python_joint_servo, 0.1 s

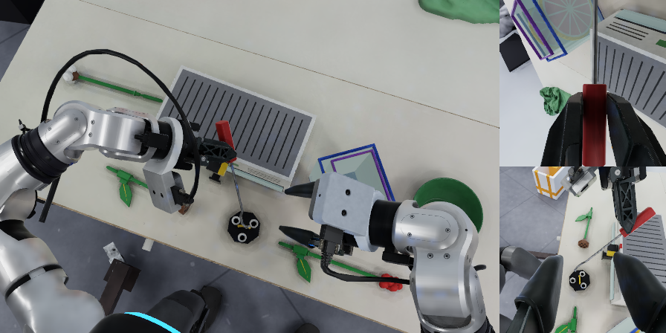R joints -84 -62 25 -6 51 49 81, 241 -29 283, -17 84 -51, 98 21 2, 39. L joints -73 80 -43 -6 10 -45 -50, 293 86 196, 37 -64 -67, 3 73 -68, 17. Camera 135 -28 827, 24 11 -96, 44 -90 0
right.servo_j([-1.466, -1.090, 0.434, -0.096, 0.892, 0.864, 1.418])
right.gripper.move(0.039)
left.servo_j([-1.273, 1.398, -0.753, -0.107, 0.174, -0.785, -0.867])
left.gripper.move(0.017)

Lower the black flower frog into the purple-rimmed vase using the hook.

right.servo_j([-1.475, -1.038, 0.494, 0.026, 0.951, 0.726, 1.483])
right.gripper.move(0.040)
left.servo_j([-1.258, 1.392, -0.689, -0.157, 0.329, -0.901, -0.739])
left.gripper.move(0.003)
